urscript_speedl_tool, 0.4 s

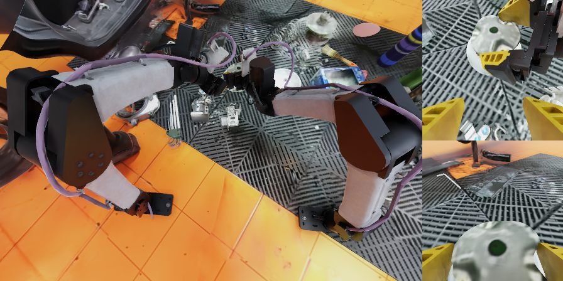R 91 496 447, -31 38 87, 94 0 33, 88. L -3 456 377, 51 74 43, 65 0 -76, 65. Camera 560, -4 95 30, 100 4 0

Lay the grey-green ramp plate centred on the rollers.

speedl(in_tool([-0.005, 0.001, 0.002, 0.02, 0.00, -0.01]), a=5) # right
rq_move(0) # right
speedl(in_tool([0.000, 0.000, 0.000, 0.00, 0.00, 0.00]), a=5) # left
rq_move(77) # left
